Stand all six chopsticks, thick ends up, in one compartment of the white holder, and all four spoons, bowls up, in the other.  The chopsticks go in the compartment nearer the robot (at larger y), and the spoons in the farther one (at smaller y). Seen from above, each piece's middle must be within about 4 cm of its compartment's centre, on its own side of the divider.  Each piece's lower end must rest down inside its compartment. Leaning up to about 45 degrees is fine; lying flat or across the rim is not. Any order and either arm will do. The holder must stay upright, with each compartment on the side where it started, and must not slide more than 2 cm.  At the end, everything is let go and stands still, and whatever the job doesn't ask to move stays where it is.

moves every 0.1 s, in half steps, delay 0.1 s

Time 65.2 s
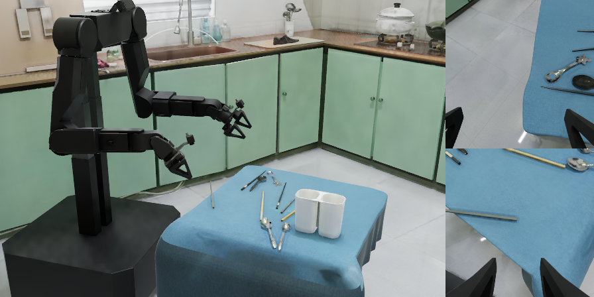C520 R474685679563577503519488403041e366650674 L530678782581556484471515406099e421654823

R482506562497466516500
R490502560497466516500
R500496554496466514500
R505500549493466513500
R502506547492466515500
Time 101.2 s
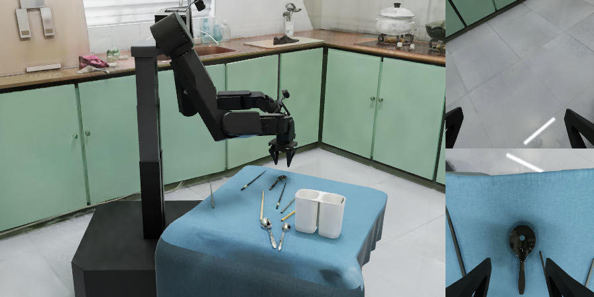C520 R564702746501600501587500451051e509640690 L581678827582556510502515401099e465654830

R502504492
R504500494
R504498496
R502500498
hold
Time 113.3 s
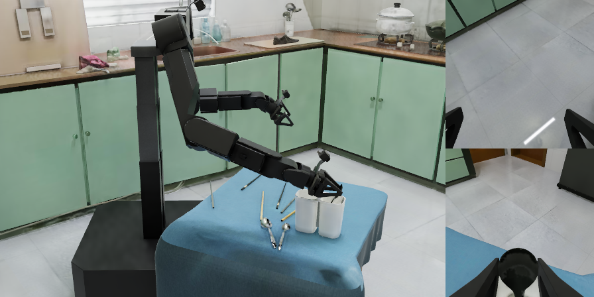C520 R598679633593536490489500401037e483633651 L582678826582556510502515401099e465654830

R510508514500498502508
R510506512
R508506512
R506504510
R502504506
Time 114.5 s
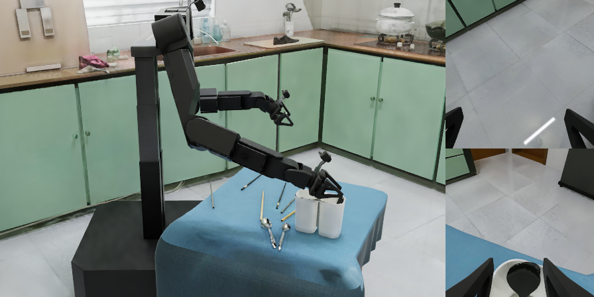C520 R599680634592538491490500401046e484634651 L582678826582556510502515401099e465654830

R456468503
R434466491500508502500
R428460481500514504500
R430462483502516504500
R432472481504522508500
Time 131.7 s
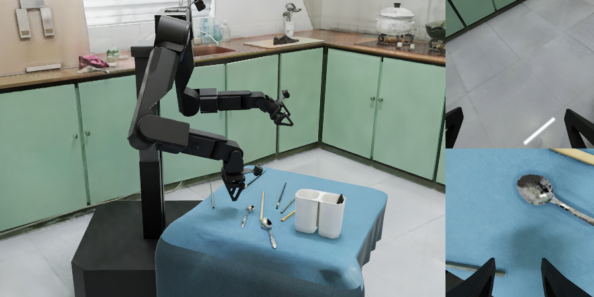C520 R513704676500600507524507403043e447628641 L582678826582556510502515401099e465654830

R508502498494460500500
R510502498496460500500
R510502496496460502500
R512502492494460502500
R514502492494460500500
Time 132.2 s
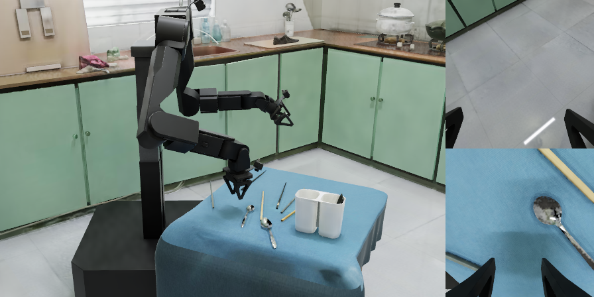C520 R517704677499600505557505418043e455624636 L582678826582556510502515401099e465654830

R514500494494462500500
R512502492494462500500
R516502494496460500500
R518502490496460500500
R518500488496466500500
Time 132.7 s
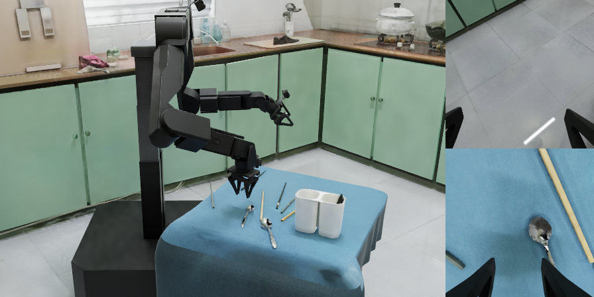C520 R522703677500600504582502443043e465621634 L582678826582556510502515401099e465654830

R514502486494474500500
R508504488494476500500
R500504494496486502500
R502502492496486502500
R504502492498480502500
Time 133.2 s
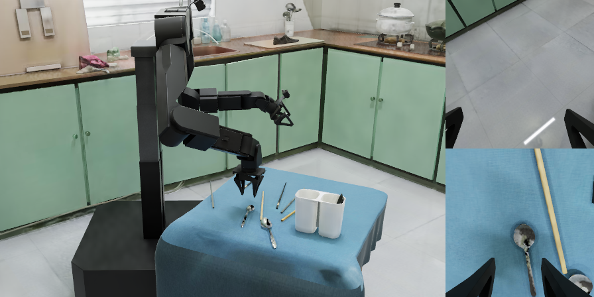C520 R527702676501600502591500459043e471619634 L582678826582556510502515401099e465654830

R508502490496484500500
R504502488496488500500
R496504494498488502500
R494506492496492502500
R496504492
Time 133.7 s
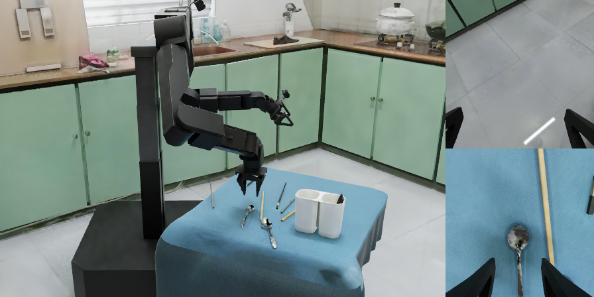C520 R529702676501600503596500472043e475618634 L582678826582556510502515401099e465654830

R492504494
R492504494
R492504496
R492504496
R494502496
R498500496
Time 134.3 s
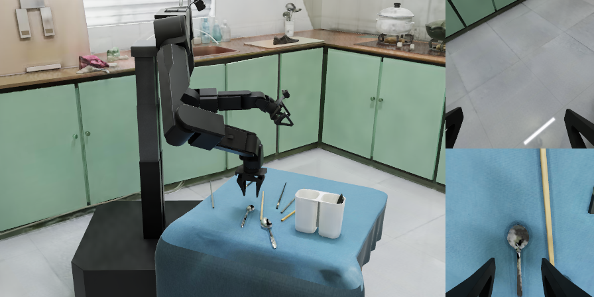C520 R528703675501600502596500473043e475618634 L582678826582556510502515401099e465654830

hold
hold
hold
R500506500
R500512500
R498524502
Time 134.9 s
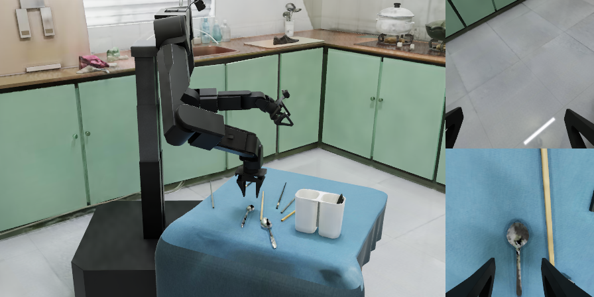C520 R528703674501600501596500473043e475618634 L582678826582556510502515401099e465654830

R500532506
R498538512
R498536514502498500500
R498530510
R500518510
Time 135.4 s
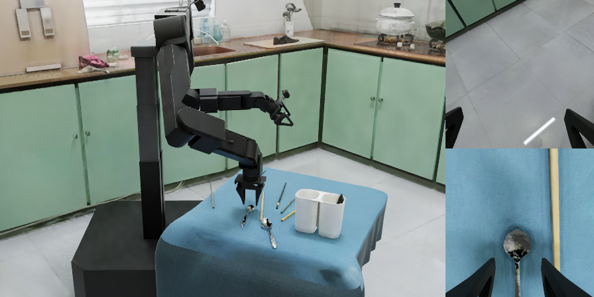C520 R528711673501600500597499474043e476620636 L582678826582556510502515401099e465654830

R502516510
R502516510
R500518512
R500518514
R502516512
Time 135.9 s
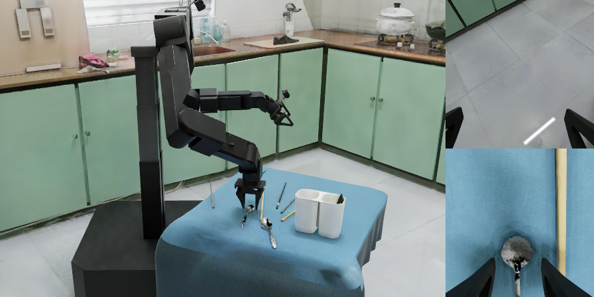C520 R528714673501600500597499474043e477622637 L582678826582556510502515401099e465654830

R500514512
R502508510
R502506512
R502504512
R502504514
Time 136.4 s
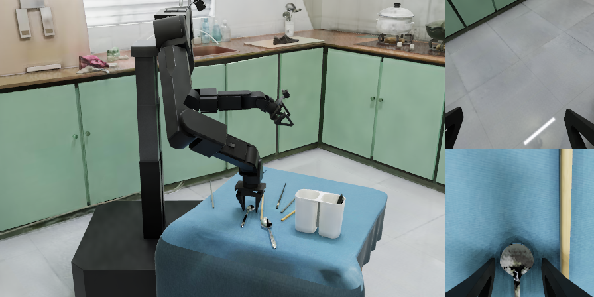C520 R528716673501600500597499474044e478623638 L582678826582556510502515401099e465654830

R500504514
R502504514
R502504512
R500504512
R500504512
R500504512
R500504512
R500504512
R500504512
R500504512
R500504512
R500502512
R500502512
R500502512502500500495
R500502512502500500495
R500502512502500500494
R502502510502502498494
R502502510502502498495
R504502510502502498494
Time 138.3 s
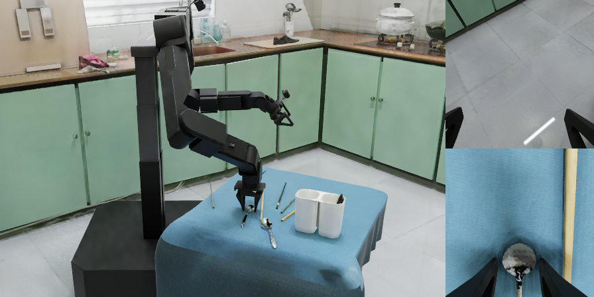C520 R527716673500600500597500475039e478623638 L582678826582556510502515401099e465654830

R504502510502502498494
R504500510502502498494
R504492508502502498494
R504486508502502498494
R502474510502502498494
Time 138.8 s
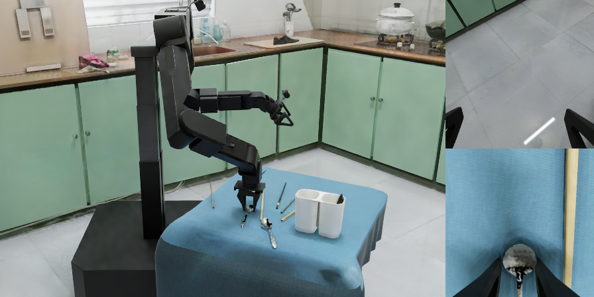C520 R527716673500600499597500475030e478622638 L582678826582556510502515401099e465654830

R500460508504502498494
R504458506504500496495
R498468496502498498495
R492484502502498500507
R492490504
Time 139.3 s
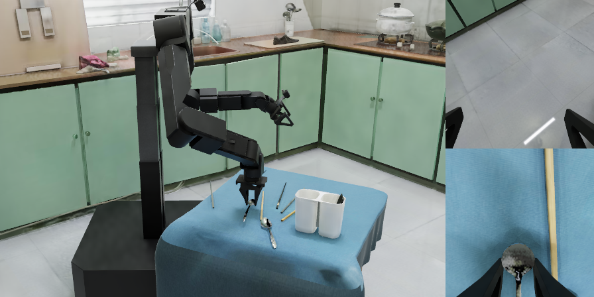C520 R529711674501600499597499474028e477621636 L582678826582556510502515401099e465654830

R492494504
R492494504
R492494504
R492494504
R494496500
R496496498
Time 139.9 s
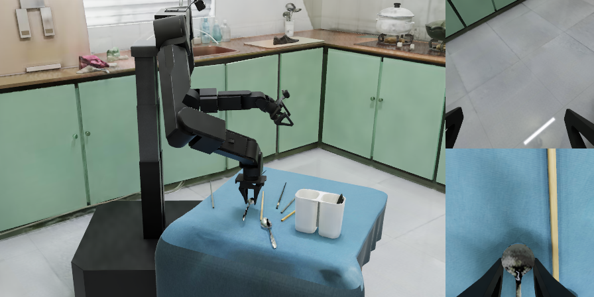C520 R528710674501600500597499474028e477621636 L582678826582556510502515401099e465654830

hold
hold
hold
hold
R506494496504504500500
R512488492506508498500
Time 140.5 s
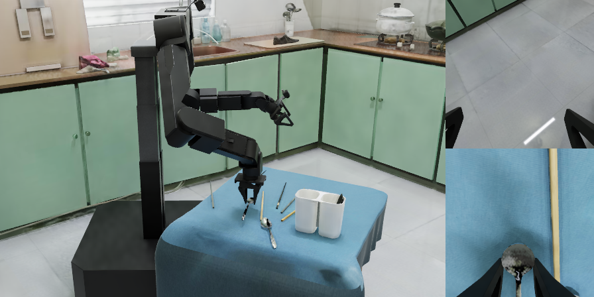C520 R528710674501600500597499474028e476620636 L582678826582556510502515401099e465654830

R530474477510516494500
R543464471516524494500
R553456457518528490500
R561452453520530488500
R563450445518534488500
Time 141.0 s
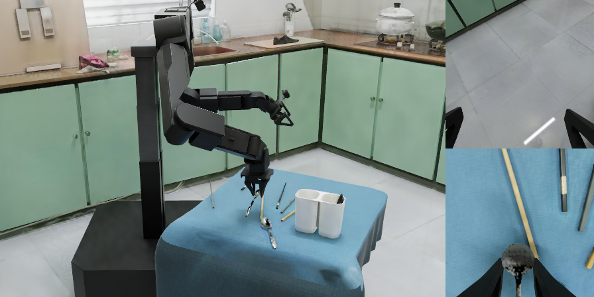C520 R536700673507598518591500459028e474616632 L582678826582556510502515401099e465654830

R563450445518534486500
R561448449518532484500
R561448449518532484500
R557448449516534484500
R555450449516534484500
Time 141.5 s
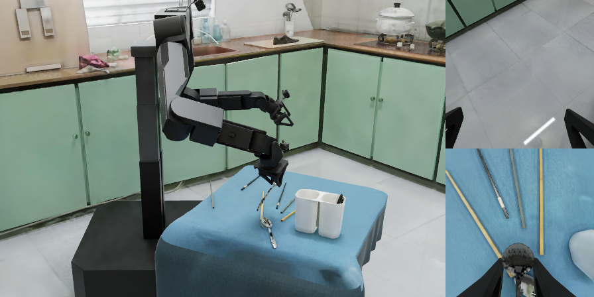C520 R551685664528590533577500436028e472610628 L582678826582556510502515401099e465654830

R551450453516532484500
R553450449514532482500
R553448451514532480500
R551448451514532480500
R551448453512532480500
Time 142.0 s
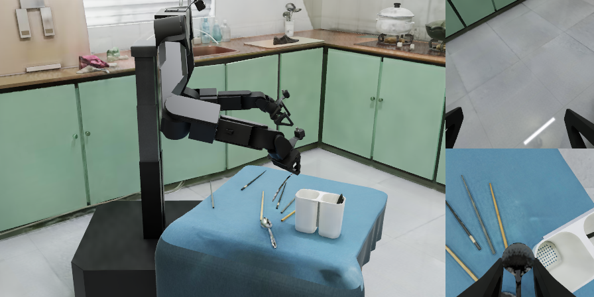C520 R566670655552577536557500418028e469609627 L582678826582556510502515401099e465654830

R551446455510532480500
R553444463512530476500
R555444469512530474500
R554454475512530476500
R554456481510528474500
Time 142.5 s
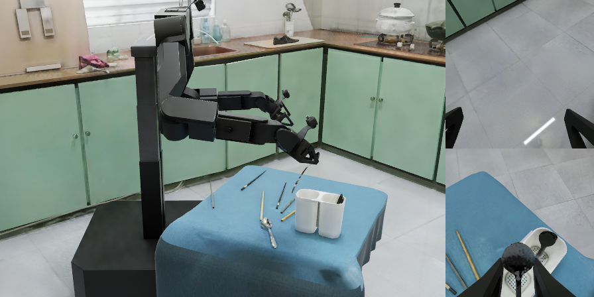C520 R578656643573563524533499405028e467610627 L582678826582556510502515401099e465654830

R558460481508528472500
R562458479505526470500
R562460479504526472500
R556470473504526476500
R546478477502522480500
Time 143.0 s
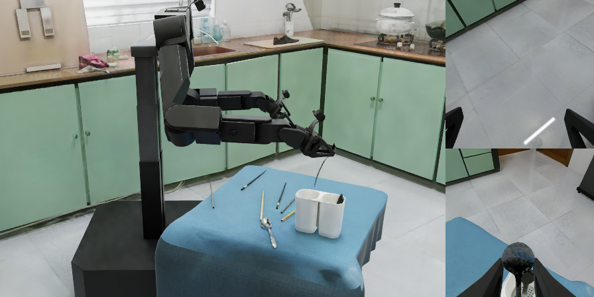C520 R591646636591541506507500400028e470619633 L582678826582556510502515401099e465654830

R538486477502518484500
R532490481502514486500
R530494479502516488500e526524526
R522514484502512492500e522524526
R518530492504508494500
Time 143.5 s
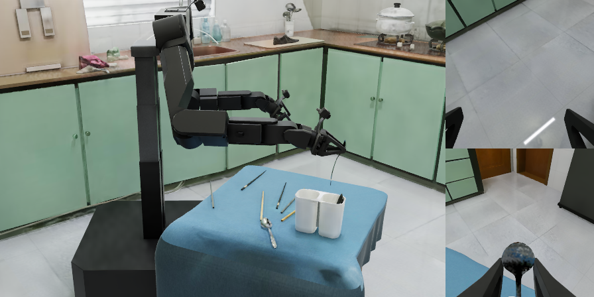C520 R598642632596528494493500400028e475624638 L582678826582556510502515401099e465654830

R508558492
R502574494
R502560498
R500568506500502506500
R502574506
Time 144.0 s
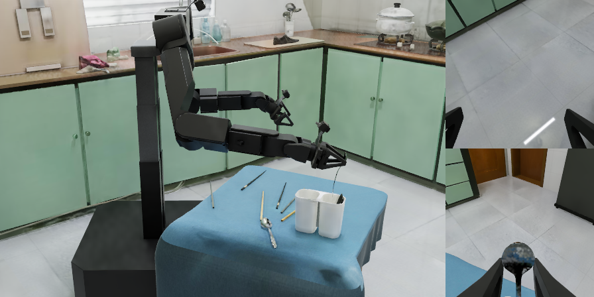C520 R599652630596525491490501401028e476627642 L582678826582556510502515401099e465654830

R500578506502500506500
R500576506502500508500
R502560504
R504556504
R504542508
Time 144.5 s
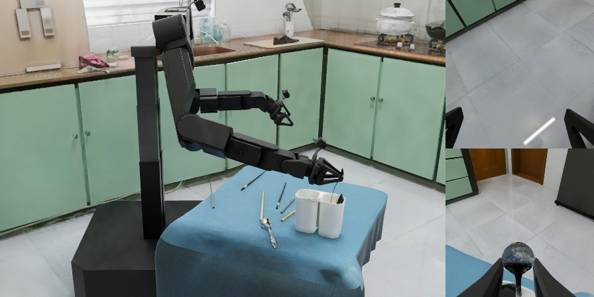C520 R597665629596525491490500400028e478629644 L582678826582556510502515401099e465654830

R506536508
R508528508
R506532506
R506530510
R506524510
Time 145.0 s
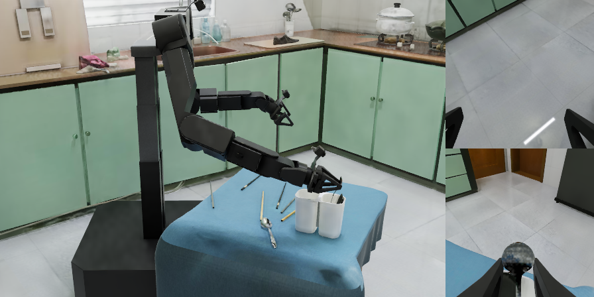C520 R597672629596526490490501401028e480630646 L582678826582556510502515401099e465654830

R508520510
R508520510
R508522510
R508520510
R508516510
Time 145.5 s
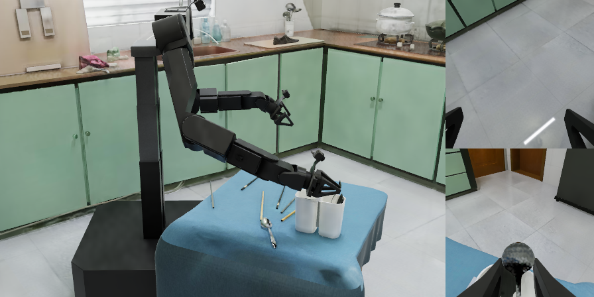C520 R596676629596526490490501401028e481630646 L582678826582556510502515401099e465654830

R510512510500500500514
R510508510500500500512
R510510512500500502508
R508508512
R508506512
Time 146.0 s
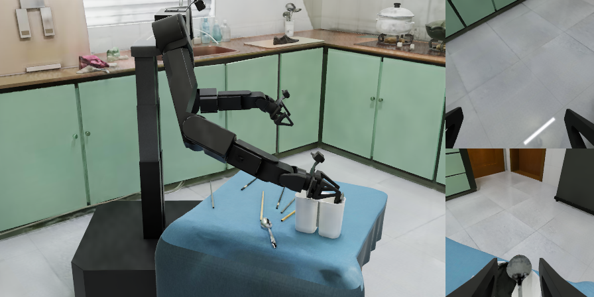C520 R596677629596526490489501401038e481631647 L582678826582556510502515401099e465654830

R506504510
R504504504
hold
hold
hold
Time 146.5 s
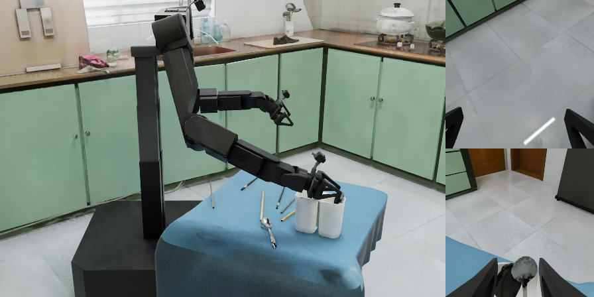C520 R597677631596526490490501401038e482631648 L582678826582556510502515401099e465654830

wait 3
R494494500
R486490500
R472478504500498500500
R456472505500496500500
R446464497500492502500
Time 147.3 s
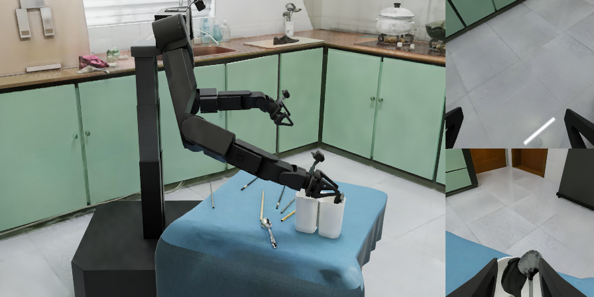C520 R595677633595529491491501400038e479631647 L582678826582556510502515401099e465654830

R446458495500488506500
R456464499498480510500
R462476503498474514500
R466490501498474518500
R466500501496472522500
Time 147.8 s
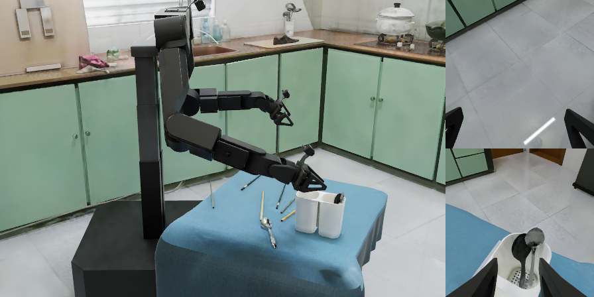C520 R584673634592540506506501400038e469626639 L582678826582556510502515401099e465654830

R464508505494470524514
R466510501494470524514
R468508495492472524508
R474502488490474522500
R474498492490472522500
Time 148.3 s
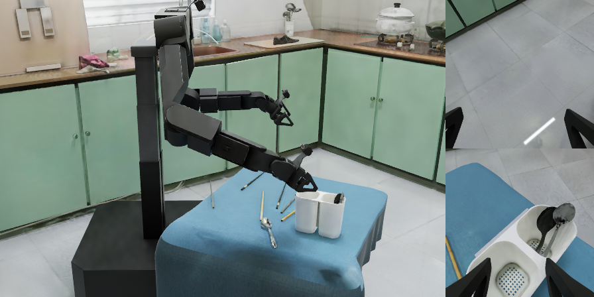C520 R576677638578557526531501405051e470617633 L582678826582556510502515401099e465654830

R474502492488474522500
R474502492486474520500
R472502493486472522500
R472500491484472520500
R476498492482474518500
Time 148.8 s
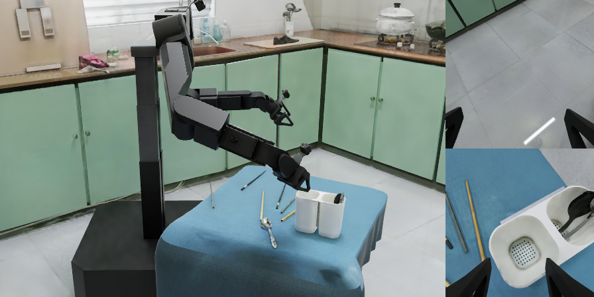C520 R569679641553575539558501419051e476609629 L582678826582556510502515401099e465654830

R472498493482474518500
R472496497482472518500
R474494496480472516500
R476492496480470514500
R474494502480470514500
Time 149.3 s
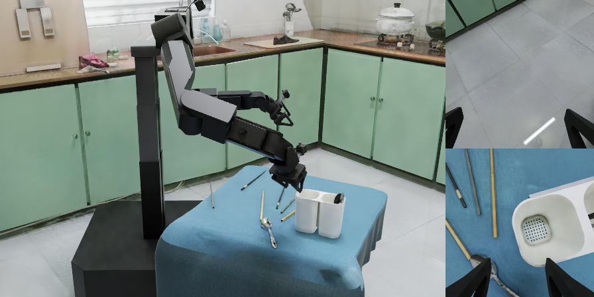C520 R561681642529589536577501436051e481605628 L582678826582556510502515401099e465654830

R478494504480470512500
R478498510480468510500
R478502510478468508500
R476512512478468508500
R474520514478466508500
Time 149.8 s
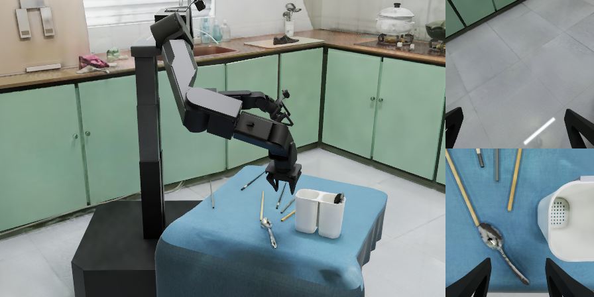C520 R553684642510597522591500458051e485602628 L582678826582556510502515401099e465654830

R478528518480466506500
R480534526482466506500
R477538530480466504500
R477536528480468502500
R482522526490478502500
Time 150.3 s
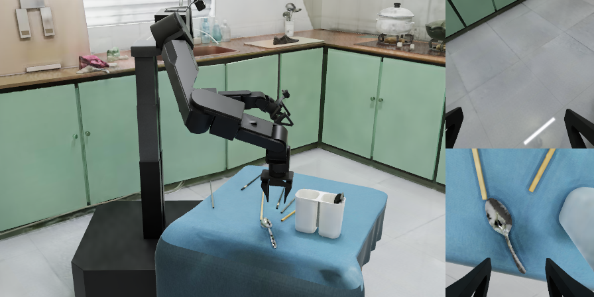C520 R548693641501600500599499484051e488604629 L582678826582556510502515401099e465654830

R478524524492482504500
R474528516488480502500
R470532519490480504500
R474524520494484504500
R480518520496488502500
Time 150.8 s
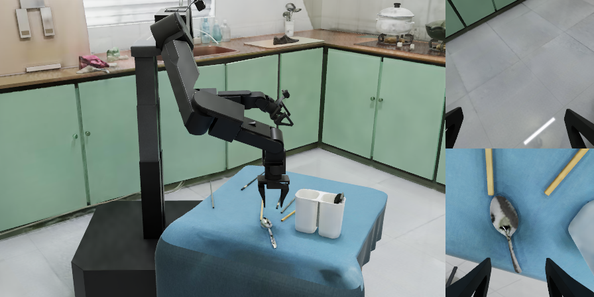C520 R545698643501599489600499499051e489606631 L582678826582556510502515401099e465654830

R482516514496488502500
R476518514496488502500
R478518516496488502500
R480514516496490502500
R482514516498492502500
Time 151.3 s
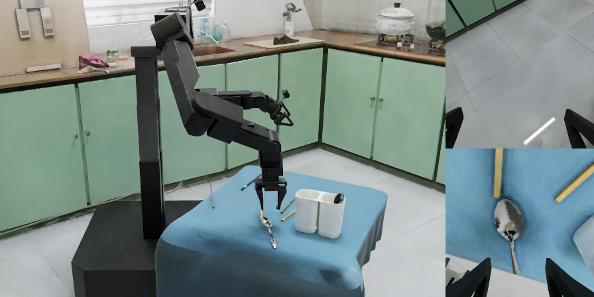C520 R543700643503598483600499506051e489607631 L582678826582556510502515401099e465654830

R482516518498490502500
R482514514498492502500
R484510516
R486506512
R488504510
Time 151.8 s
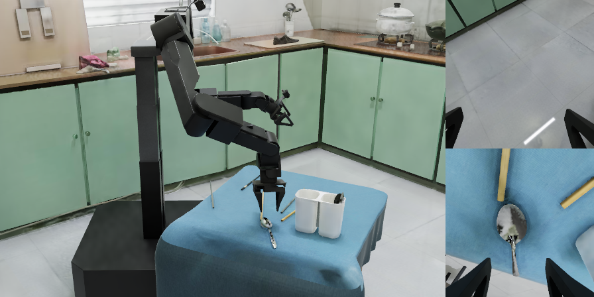C520 R542702644503598480599499510051e489608632 L582678826582556510502515401099e465654830

R488504510
R486504510
R490504508
R496502502
R500500500
R500498500
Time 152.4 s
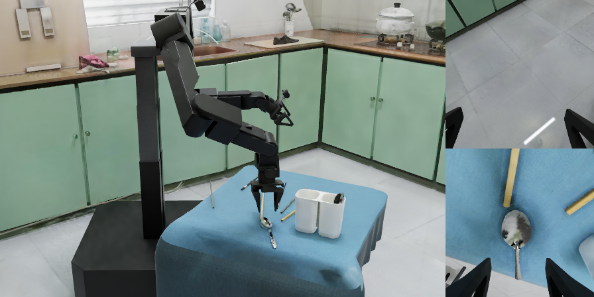C520 R541703646503598481599499511051e488608632 L582678826582556510502515401099e465654830

R498504500
R498510498
R496522496
R494534496
R490542496500500504500
R490540490
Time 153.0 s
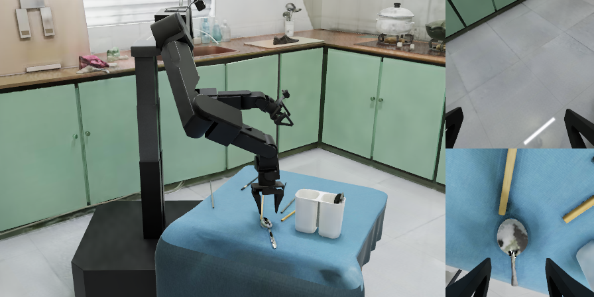C520 R542706647505598482599498513051e489609633 L582678826582556510502515401099e465654830

R492532484
R498518486
R500516490
R502516490
R500518492
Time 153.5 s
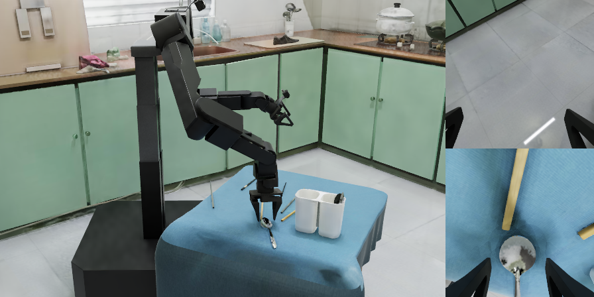C520 R540712646503598482599499513051e490612635 L582678826582556510502515401099e465654830

R500516490
R502514490
R502512490
R502508490
R502506492
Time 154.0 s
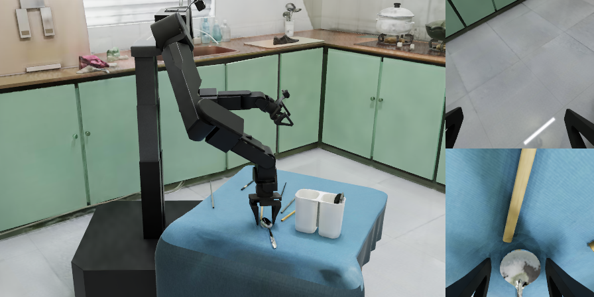C520 R540716646503598482599499513051e491614636 L582678826582556510502515401099e465654830

R502502490
R502502492
R504502492
R504502492
R504500494
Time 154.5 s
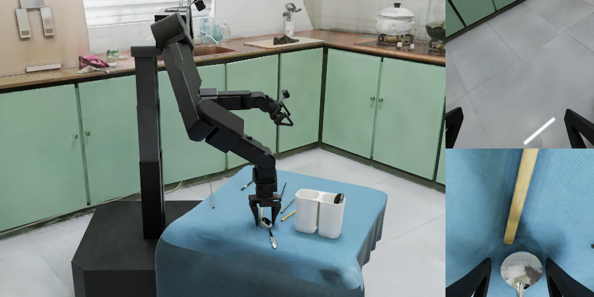C520 R539716646503598482599500513051e491614637 L582678826582556510502515401099e465654830

R504500494
R504500494
R502500496
R502500496
R502500496
R502500496
R502500496
R502500496
R502500496
R502500496500500500495
R502500496500500500495
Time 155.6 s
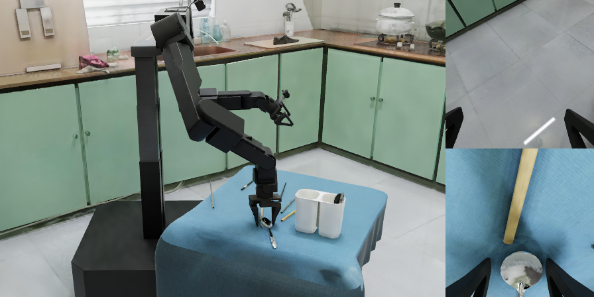C520 R539716646502598482599500513051e491614637 L582678826582556510502515401099e465654830

R502500494500500498494
R502500496500500498494
R502500496498500500495
R502500496498500500494
R502500498500500498494
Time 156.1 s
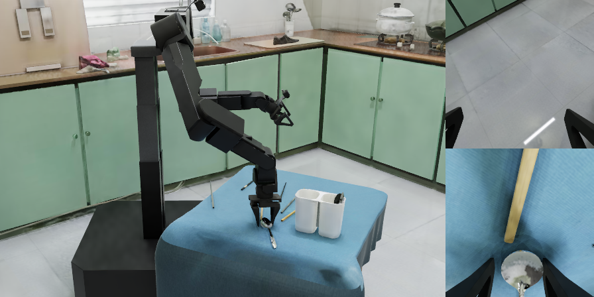C520 R539716646502598483599500513044e492614637 L582678826582556510502515401099e465654830

R502500498500500498494
R500492498500500500494
R500484498500500500495
R502470500502500498494
R504458500502500498495
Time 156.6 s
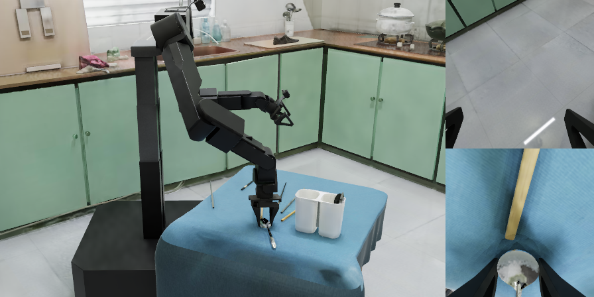C520 R539716645501598481599501513037e491613636 L582678826582556510502515401099e465654830

R506458500502500498495
R508466504504500496507
R506478510
R506484506
R504490504
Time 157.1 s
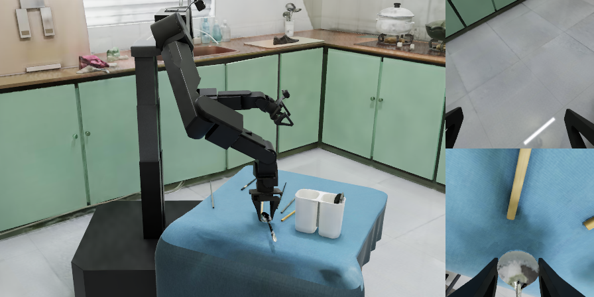C520 R540710644502598480599500513037e490611634 L582678826582556510502515401099e465654830

R502490502
R502490502
R502490502
R502492502
R500496502
hold
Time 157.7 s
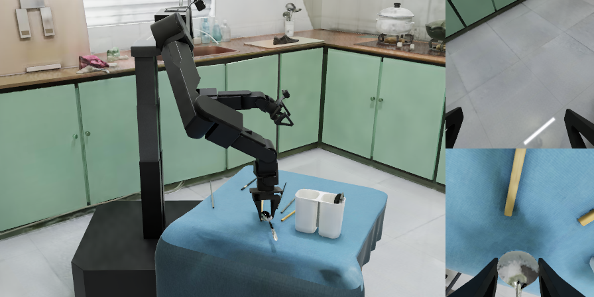C520 R540709644503598481599500513037e490610633 L582678826582556510502515401099e465654830

hold
hold
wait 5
R504492500504504500500
R508484498506508500500
R526462492512514500500
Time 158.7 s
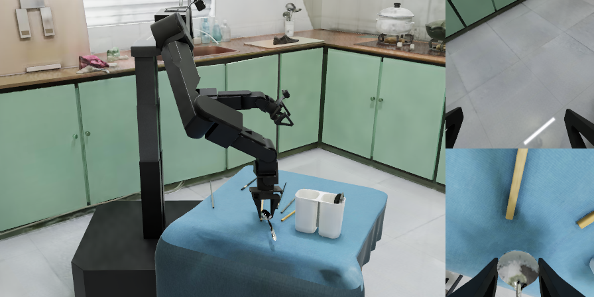C520 R540708646502599484599500511037e490609633 L582678826582556510502515401099e465654830

R540444491518522500500
R560428483518528494500
R570420475520532492500
R561420471520534494500
R561422471520534494500
